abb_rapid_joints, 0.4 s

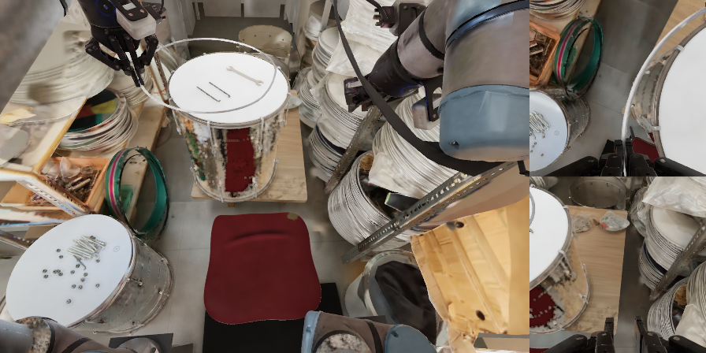R joints 77 -115 101 -106 -84 169, 444 -239 484, 50 0 -86, 0 -100 0, 24. L joints 68 -82 60 -69 -88 137, 539 234 487, 1 3 -100, 37 -93 -2, 4. Camera 68 -1 771, 57 -7 -82, -7 -100 4
T_ROB_R: MoveAbsJ [77.2,-114.9,101.0,-106.0,-83.7,169.4], vmax, fine, tool0;
T_ROB_R: g_MoveTo 24.0;
T_ROB_L: MoveAbsJ [67.5,-81.8,59.8,-68.6,-88.0,136.5], vmax, fine, tool0;
T_ROB_L: g_MoveTo 4.2;

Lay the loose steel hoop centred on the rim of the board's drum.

T_ROB_R: g_MoveTo 24.3;
T_ROB_L: MoveAbsJ [64.7,-77.2,61.5,-74.8,-87.9,133.6], vmax, fine, tool0;
T_ROB_L: g_MoveTo 0.1;
